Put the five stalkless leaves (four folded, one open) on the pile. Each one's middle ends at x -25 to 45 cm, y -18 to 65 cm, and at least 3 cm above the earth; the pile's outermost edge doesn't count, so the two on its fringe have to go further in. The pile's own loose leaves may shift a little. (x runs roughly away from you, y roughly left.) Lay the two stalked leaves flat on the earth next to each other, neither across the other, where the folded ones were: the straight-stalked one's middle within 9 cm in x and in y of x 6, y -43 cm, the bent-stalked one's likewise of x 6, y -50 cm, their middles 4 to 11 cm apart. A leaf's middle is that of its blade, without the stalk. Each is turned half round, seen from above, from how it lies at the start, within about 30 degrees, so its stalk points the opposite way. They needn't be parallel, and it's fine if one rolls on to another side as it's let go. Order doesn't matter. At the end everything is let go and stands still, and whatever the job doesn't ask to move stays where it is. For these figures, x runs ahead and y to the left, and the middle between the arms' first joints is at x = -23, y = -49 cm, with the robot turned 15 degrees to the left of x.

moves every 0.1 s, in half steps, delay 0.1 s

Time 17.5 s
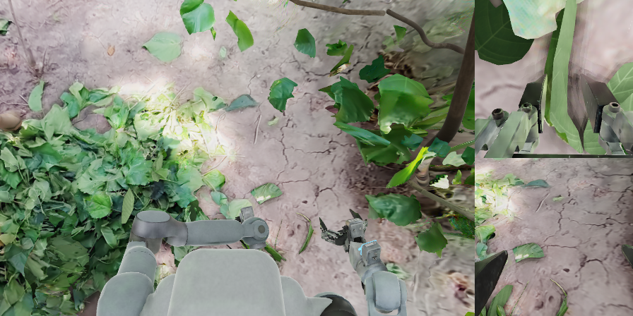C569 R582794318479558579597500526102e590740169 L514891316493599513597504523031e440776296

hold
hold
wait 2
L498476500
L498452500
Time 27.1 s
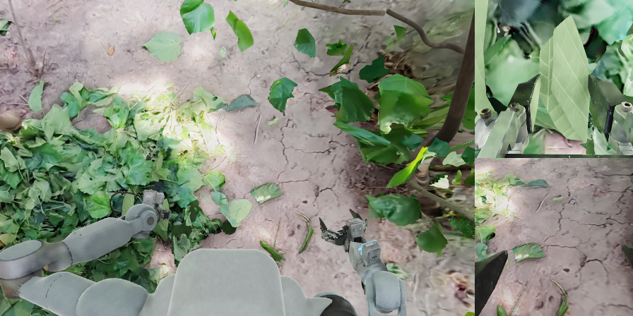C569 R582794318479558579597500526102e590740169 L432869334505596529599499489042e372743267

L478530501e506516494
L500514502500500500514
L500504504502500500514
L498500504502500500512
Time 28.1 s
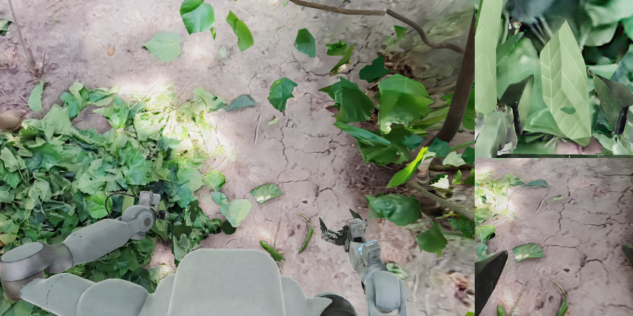C569 R582795319479558579597499526102e592740170 L428873334504596529599499489055e372743265

R458558535490480475500 L490408499508502498500
R444576543486466459500e633510608 L481384491516506495500
R439578550483458457500e651504647 L467378482536514492518
R439582546477456457500 L466380474553520487518
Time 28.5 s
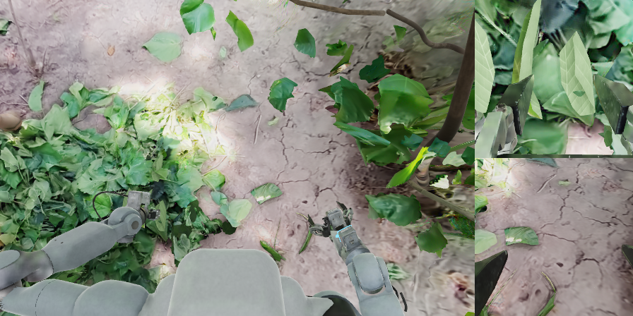C569 R574808326481568571588481543102e610743187 L423854335506592539599499486058e366729258

R443580548478454459500 L453398449549518487535
R445578549480452461500 L449408447547516489526
R459586545478448459496 L455434459532510494521
R465600546475440455500e524400797 L466462464514504497509
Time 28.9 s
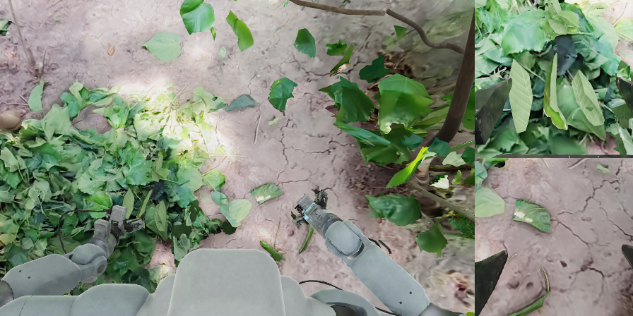C569 R559821335478581555566471569101e633737228 L413831329520570569596499473095e361704244

R496582540479454457500e508388762 L485478487506502500500
R509600554475442447500e477382788 L496498492
R516618569472428438500e442392800 L506500498
R517632581468414434494e406402808
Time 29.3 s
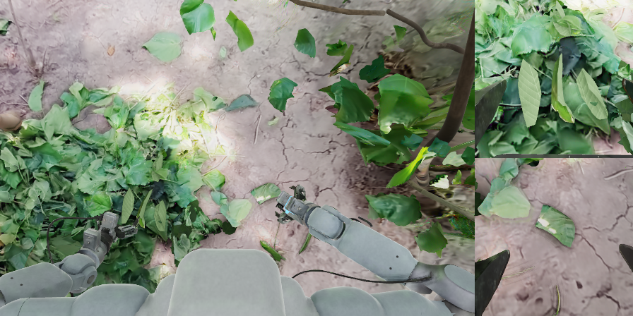C569 R544831337472586543548474584098e633734257 L410828326521567572596500472101e361698242

R526634599470404432494e372406802
R537628612472404438500e344420768
R537612616477414451500e332452708
R518590599488446475500
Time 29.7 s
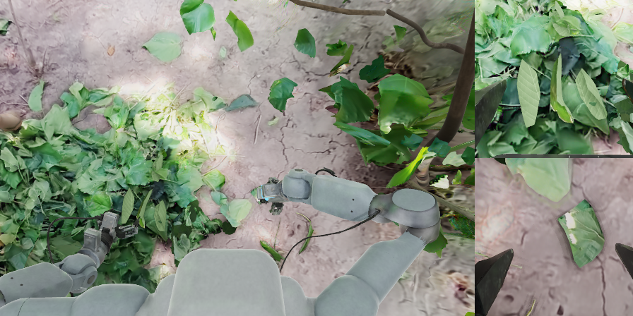C569 R537854348482598509485488598093e613727300 L410828326521567572596500472101e361698242

R491598551489462489500
R492584527494480494500
R503562518
R510534507
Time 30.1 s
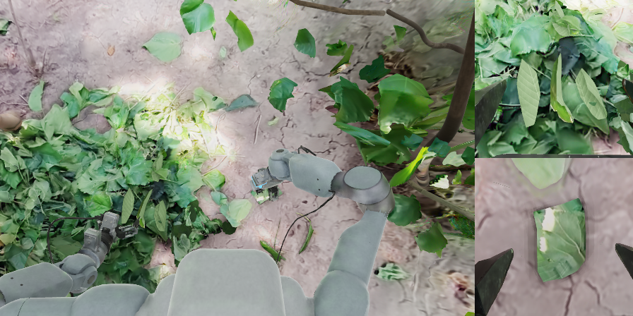C569 R535871358488599500461495592093e592732315 L410828326521567571596500472101e361698242

R504510502
hold
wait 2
R504524506
R506548508
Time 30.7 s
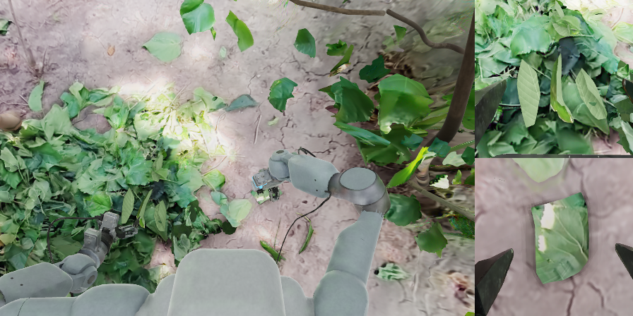C569 R535874359489599500462496592093e589735315 L410828326521567572596500472101e361698242

R506560502
R508558502
R506546502
R506534502
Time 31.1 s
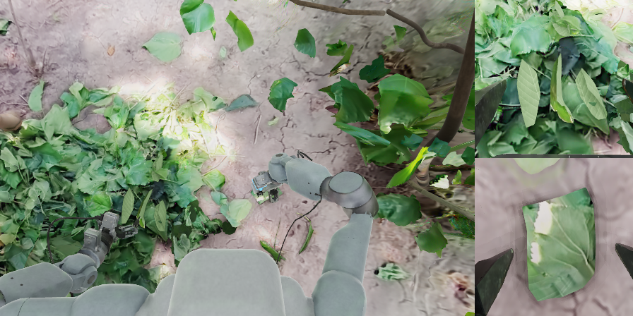C569 R536884359489599500461496592093e585742314 L410828326521567572596500472101e361698242

R502522502
R502516500
R500510500500500498460
R500504500500500498460e502510494
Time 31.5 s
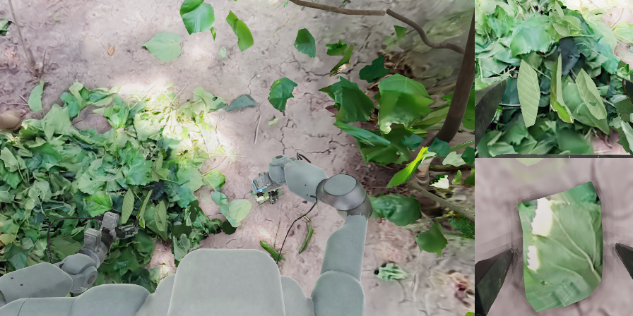C569 R536889359489599500462496592087e582746313 L410828326521567572596500472101e361698242

R500502498500500500460e504508494
R498502496500502502460
R500500496500500500460
R500500496498500500460
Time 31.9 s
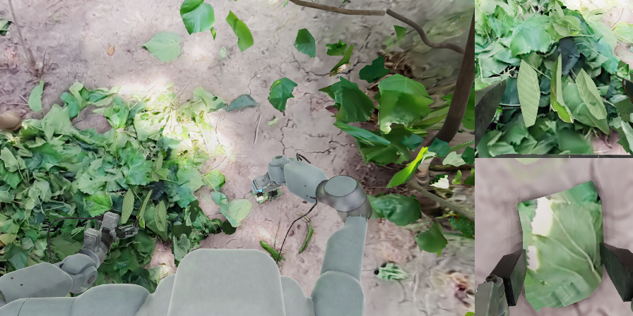C569 R536889360490599501462495592064e582747313 L410828326521567572596500472101e361698242

hold
hold
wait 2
R498474500
R498446500
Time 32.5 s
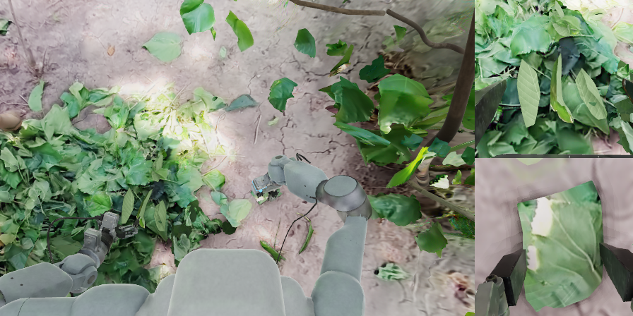C569 R537889359490599500462496592063e583745313 L410828326521567572596500472101e361698242

R466412506
R436394502
R392408500505508514490
R376432499505518524490e517506489
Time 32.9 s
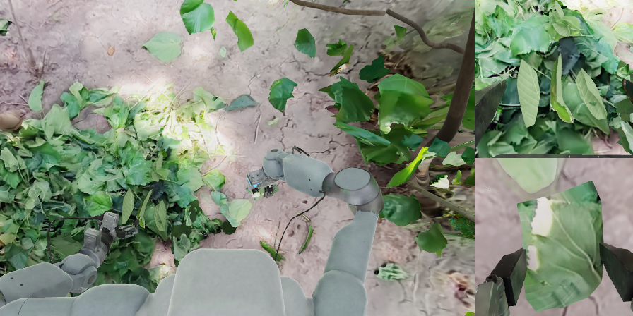C569 R528872360489599501464495593063e587737315 L410828326521567572596500472101e361698242

R367458494506522528490e509536481
R360470498506524530490
R359480494504522532490
R360484498504520532490
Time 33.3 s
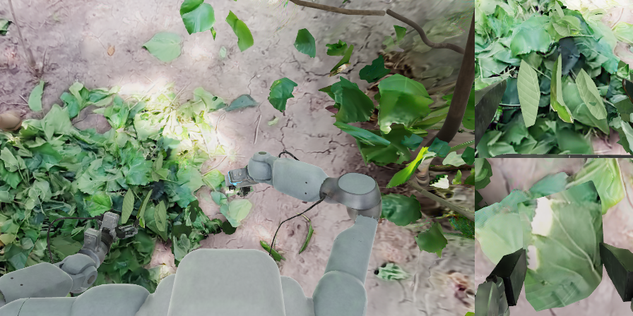C569 R501864359470595508482486597063e587743312 L410828326521567572596500472101e361698242

R366490498502522532490
R364488500500522532490e460572472
R366492500498522532490e452574467
R364492502498522532490
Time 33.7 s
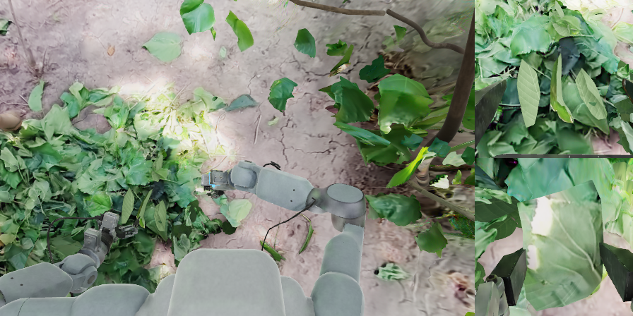C569 R472861359451586515501483599063e580755308 L410828326521567572596500472101e361698242

R368500502498518526490
R372508502497514520490
R402524504499508510490
R434540506e419526485
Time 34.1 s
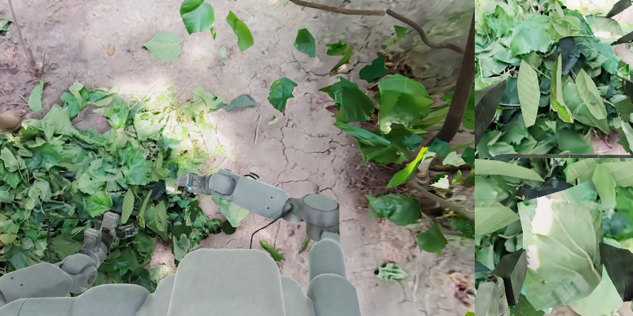C569 R444861358438576520514486598063e565766304 L410828326521567572596500472101e361698242

R475540512e447520485
R494532504
R506518508500502500514
R502506504500502500514
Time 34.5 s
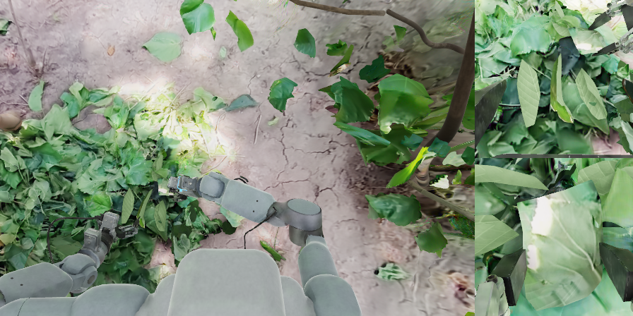C569 R438868359438576520515486598064e554769302 L410828326521567572596500472101e361698242

R500500502500500500512
hold
hold
R498498504
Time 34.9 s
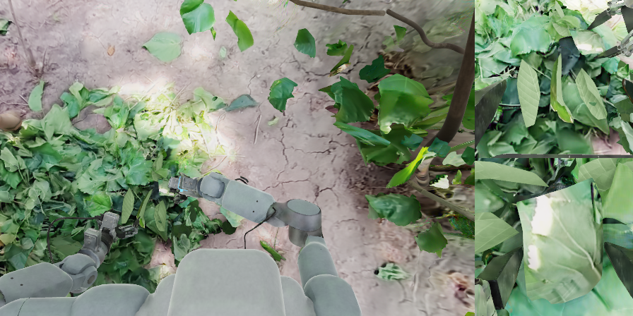C569 R438869359438576520516486598076e554770301 L410828326521567572596500472101e361698242

hold
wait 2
R502476500
R504452498
R529428482
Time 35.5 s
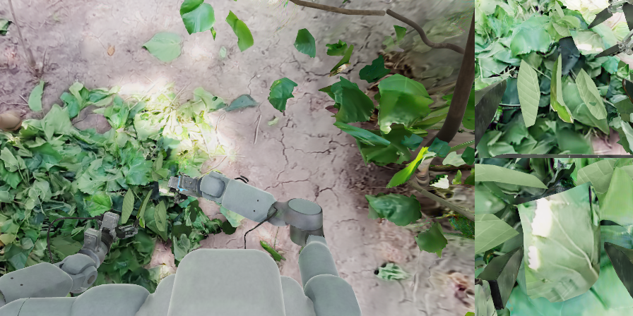C569 R439866359439576520515486598076e557769302 L410828326521567572596500472101e361698242

R554418463500502502500
R581442443492506496500
R586460431486510493500
R594484426483512487500
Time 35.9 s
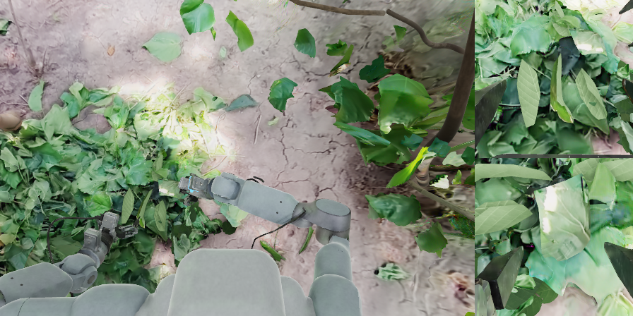C569 R454854351442579520519490598076e575766301 L410828326521567572596500472101e361698242

R596494426483514485500
R596502428485516483493
R602508430485514481493e561408544
R608510433487512479489
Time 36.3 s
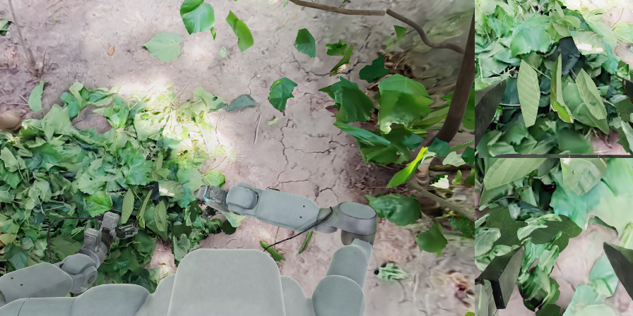C569 R472854338452586516530499595075e590761298 L410828326521567572596500472101e361698242

R610512435487514479492
R608514427487514479488e541438512
R608512431489516479492
R606512432489516479489
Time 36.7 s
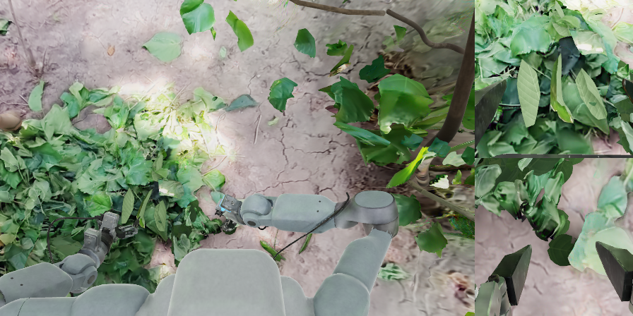C569 R497857324469595511543504590060e601745303 L410828326521567572596500472101e361698242

R606512430487516481492e536462492
R606512432489516481491e537466486
R608514433489518479494
R604520430489518479500
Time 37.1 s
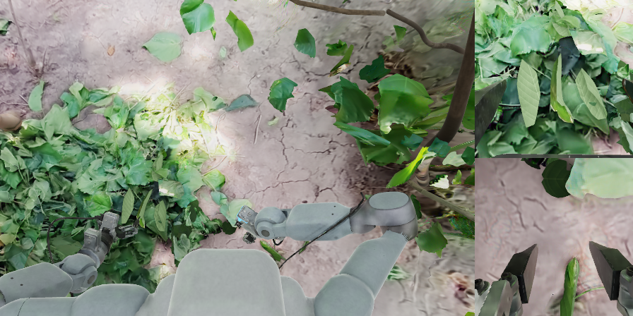C569 R520860310485599505556504583049e609739300 L410828326521567572596500472101e361698242

R604528430491518479500
R594544432493516482500e519496481
R585556441493512488500e511496489
R558556466498506492500
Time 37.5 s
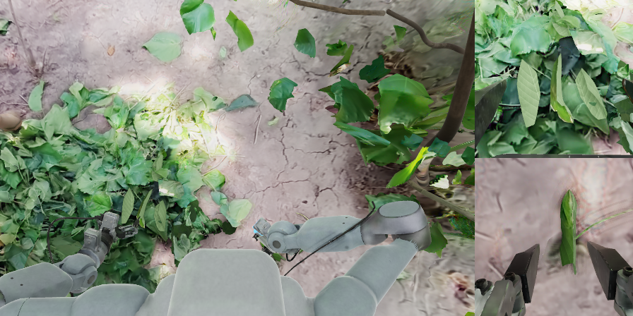C569 R539867297498600501566501575047e614738294 L410828326521567572596500472101e361698242

R529554486
R506532492e483506515
R506510496e489496515
hold
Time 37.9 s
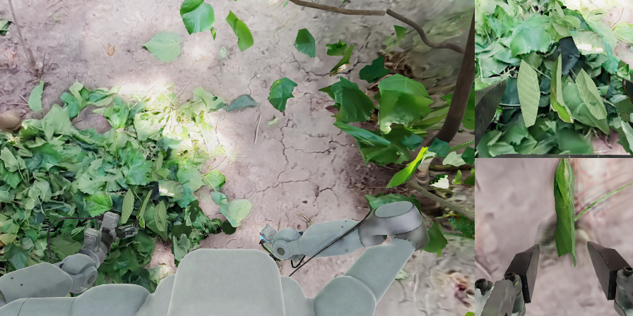C569 R545875294500600500567500574047e613740295 L410828326521567572596500472101e361698242

hold
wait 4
R502520500
R504540502
R506550500e467516524
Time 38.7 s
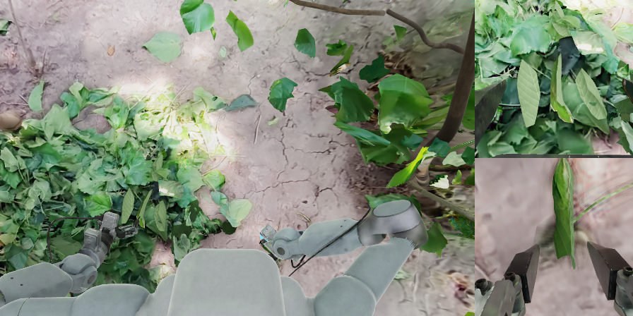C569 R545877294500600500567500574047e612740296 L410828326521567572596500472101e361698242

R504550500e464514528
R506540504
R506534504
R502524502
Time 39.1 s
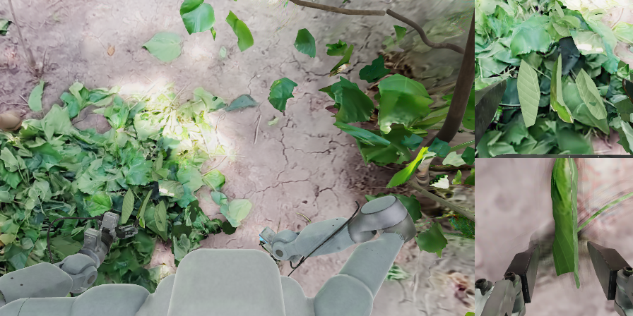C569 R545886294500600500567500574047e607743299 L410828326521567572596500472101e361698242

R502516500e479500517
R500508502500500500460e483496517
R502504504500498500460
R508504506502500498466
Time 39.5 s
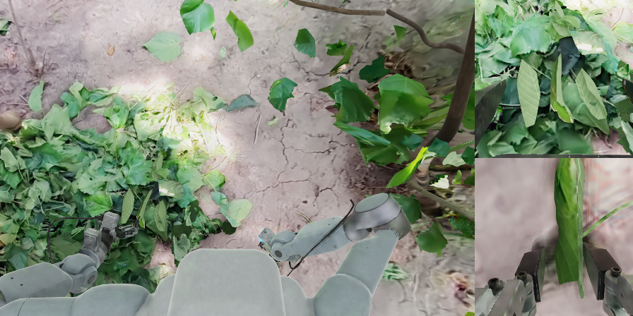C569 R544888293499600499567501574028e604744301 L410828326521567572596500472101e361698242

R508502504500500498479
R508502504500500498479
R508502504500500498479
R506502502
R506502502
R506502502
R506502502
R504502502
R504502502
R506502502
R506502502
R506502502
R504502502
R504502502
R506502502
R506502502
R502476504
R500450504
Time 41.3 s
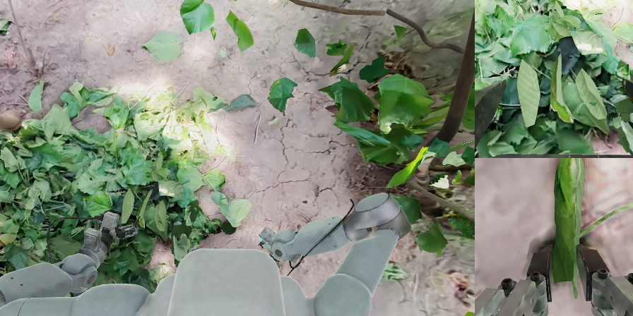C569 R545888294500600499567500574021e604743302 L410828326521567572596500472101e361698242

R479442509500466502490
R465448512500432502490
R461462516500422502490e425440579
R463476514500420500490e405440582
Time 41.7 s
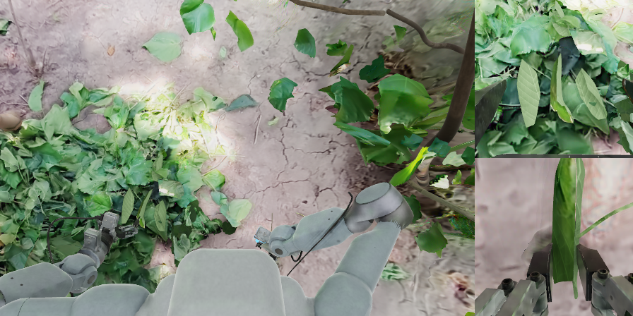C569 R542878296500600500541500591021e600735308 L410828326521567571596500472101e361698242

R469484520500418498490
R469488518500422498490
R469494524500422498490
R467498522500420500490e392460537
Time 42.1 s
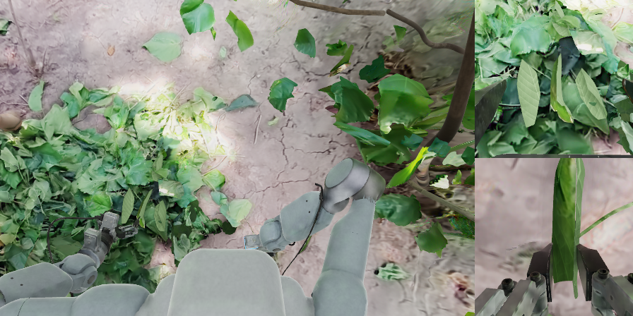C569 R534875300500600500482500598021e580724322 L410828326521567571596500472101e361698242

R467498526500420500490
R469498522500422498490
R467498524502422498490e436484508
R469500522500422498490e460494502
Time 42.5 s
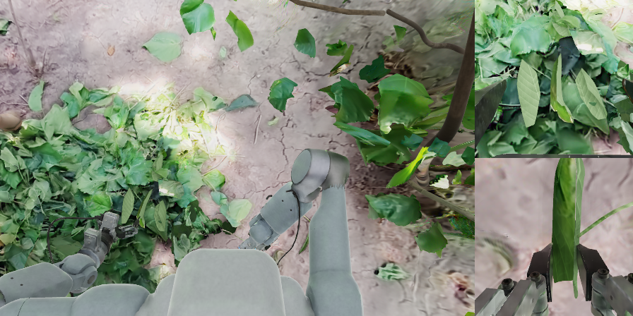C569 R526875305500600500429500571021e558718327 L410828326521567571596500472101e361698242

R461500520500424500490
R459500522500422500490
R461502520500424500490e508518498
R459506520500424500490e510524497
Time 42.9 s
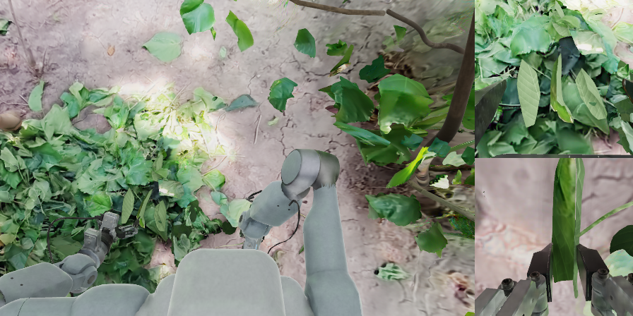C569 R519875310500600501402500518021e553718327 L410828326521567571596500472101e361698242

R461514516498424500490
R461518518500424502490
R467526516500424500490e508542492
R473532512500424500490e511550489
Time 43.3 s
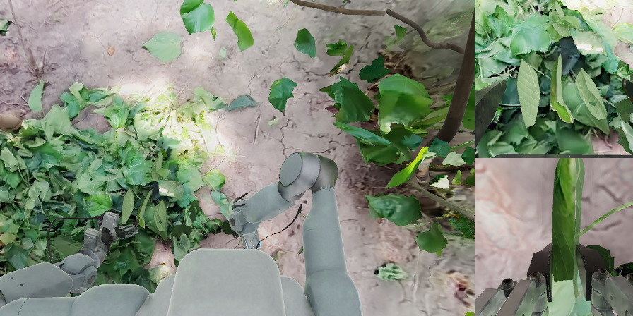C569 R512879314500600501409500459021e553724326 L410828326521567571596500472101e361698242

R479544509500454500490
R484554505498482500490
R490544503500492500490e517556481
R496530502e531548482
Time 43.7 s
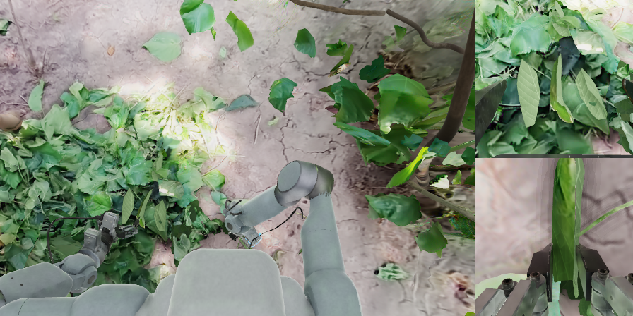C569 R509888315500600500426500433021e553734324 L410828326521567571596500472101e361698242

R496512498500502502514
R494502498500500502514
R496498500500500500512e522514493
R494498498e520514493
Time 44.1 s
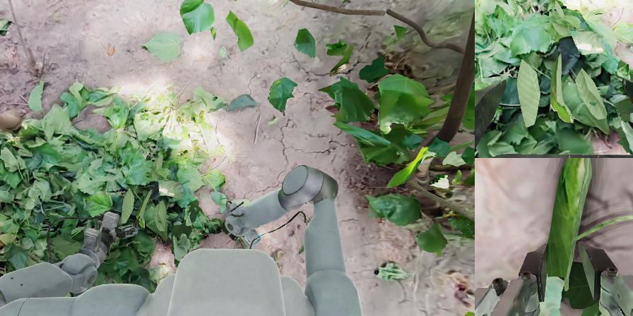C569 R509890316500600501426500433032e557739322 L410828326521567571596500472101e361698242

R496500496
R496498498
hold
hold
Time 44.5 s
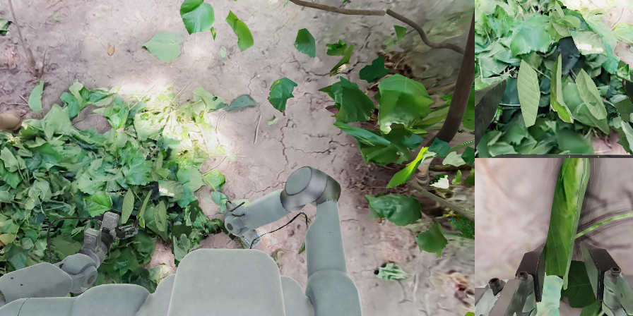C569 R508890316500600501425500433034e559740321 L410828326521567571596500472101e361698242

R500476500
R502454500
R526428500500512502500e586472499
R552410495500524502500e624466489
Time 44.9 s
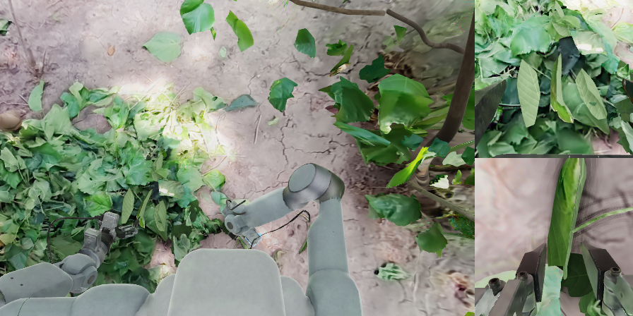C569 R510884316500600501424501435034e564736322 L410828326521567571596500472101e361698242

R581424489498542500500
R587440487498552502500
R610462489500556502500e631478446
R614472491500558502500e630484432
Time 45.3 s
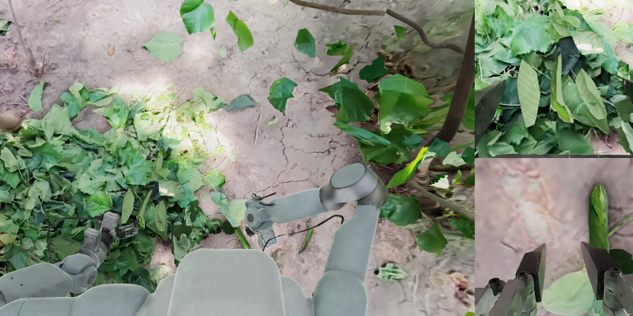C569 R528870315500600501407500462034e589729316 L410828326521567571596500472101e361698242

R615482485498558500507
R616488489500558500507
R618496493500558500506
R618500493500558500500e589490407
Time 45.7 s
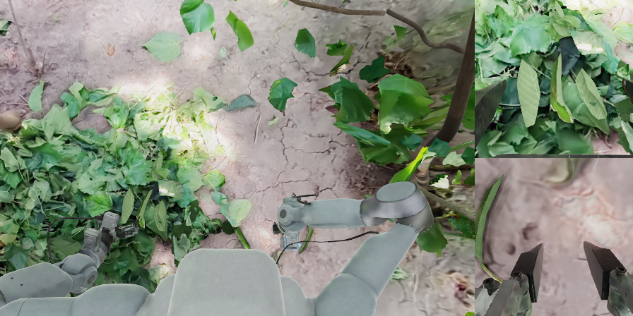C569 R550867313500600500400500500039e611726304 L410828326521567571596500472101e361698242

R612512495500554500500e571500410
R608526494500550500500
R568536500502528500500
R534542502502510498500
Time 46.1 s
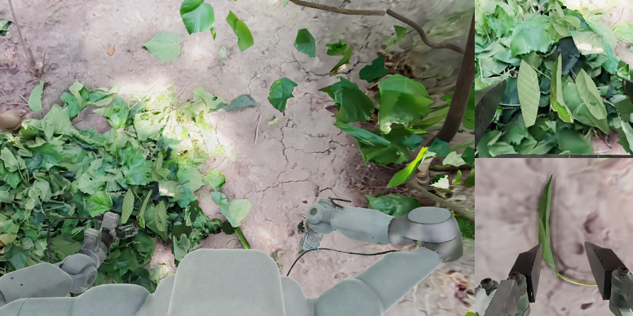C569 R575871311500600500408500540042e625725287 L410828326521567571596500472101e361698242

R508526502
R506508502
hold
hold
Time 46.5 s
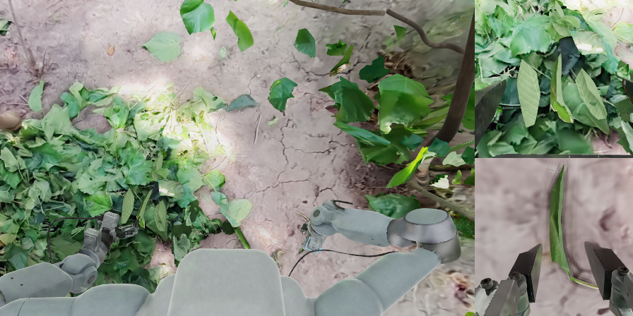C569 R577875311501600501410500543042e625727286 L410828326521567571596500472101e361698242

hold
R500518502
R502534500
R504542498
R506542500
R504534502
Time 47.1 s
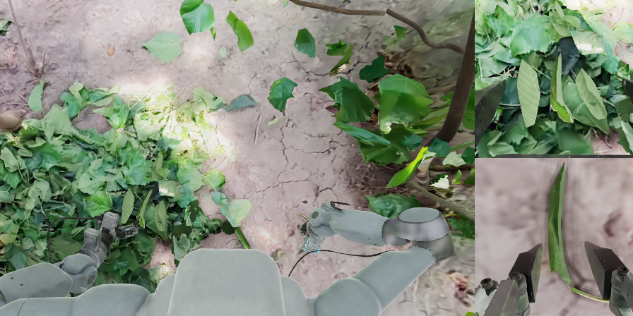C569 R577881311500600501410500543042e623731288 L410828326521567571596500472101e361698242

R504528502
R502522502
R500516500
R500508500500500500460
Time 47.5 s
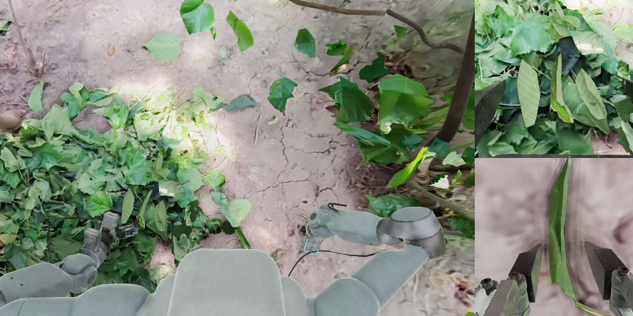C569 R578887311500600501410500543042e620734289 L410828326521567571596500472101e361698242

R500502502500500500460
R500500500500500500471
R498500500500500500480
R498500500500500500480
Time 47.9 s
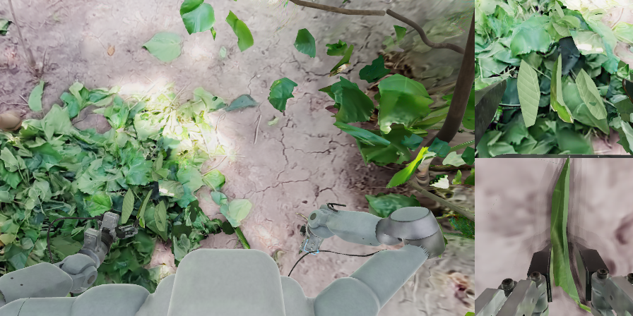C569 R578887312501600501410500543021e620735289 L410828326521567571596500472101e361698242

R498500500500500500480
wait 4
R498476500
R498452498
R486438501500526502490
R472436498500552502490
